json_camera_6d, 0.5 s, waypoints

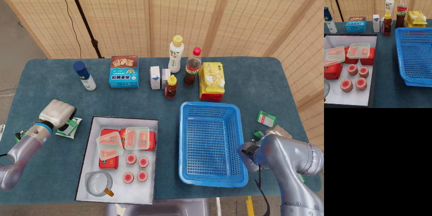R 459 142 841, -19 22 96, 79 -55 28, 2, tips -17 91 113, -32 101 126, -34 80 85, -48 80 71, -62 79 58. L -369 55 744, -10 39 92, 34 -85 40, 19, tips -8 93 112, 8 115 139, 19 78 94, 34 77 79, 51 79 68. Camera 831, 2 -42 -91
{"right": {"position": [0.459, 0.142, 0.841], "rotation": [-0.590, -0.804, 0.074, 0.786, -0.550, 0.283], "gripper": 0.002, "thumb": [-0.017, 0.091, 0.113], "index": [-0.032, 0.101, 0.126], "middle": [-0.034, 0.080, 0.085], "ring": [-0.048, 0.080, 0.071], "little": [-0.062, 0.079, 0.058]}, "left": {"position": [-0.369, 0.055, 0.744], "rotation": [-0.936, -0.348, 0.046, 0.337, -0.854, 0.397], "gripper": 0.019, "thumb": [-0.008, 0.093, 0.112], "index": [0.008, 0.115, 0.139], "middle": [0.019, 0.078, 0.094], "ring": [0.034, 0.077, 0.079], "little": [0.051, 0.079, 0.068]}}

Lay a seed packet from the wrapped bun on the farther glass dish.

{"right": {"position": [0.460, 0.121, 0.801], "rotation": [-0.634, -0.771, 0.055, 0.746, -0.592, 0.304], "gripper": 0.000, "thumb": [-0.017, 0.091, 0.113], "index": [-0.032, 0.102, 0.126], "middle": [-0.034, 0.080, 0.085], "ring": [-0.048, 0.080, 0.071], "little": [-0.062, 0.079, 0.058]}, "left": {"position": [-0.423, 0.054, 0.784], "rotation": [-0.880, -0.475, 0.020, 0.444, -0.807, 0.389], "gripper": 0.024, "thumb": [-0.008, 0.093, 0.112], "index": [0.008, 0.114, 0.139], "middle": [0.019, 0.078, 0.094], "ring": [0.034, 0.077, 0.079], "little": [0.051, 0.079, 0.068]}}
